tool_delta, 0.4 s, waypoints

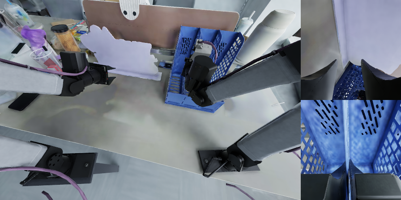R 205 325 446, 22 1 98, 98 0 -22, 3. L -194 365 422, 18 48 86, 10 -88 47, 44. Camera 459, 1 82 57, 100 -2 0

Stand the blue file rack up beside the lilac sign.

R494500499501498499542 L500500500500500500501
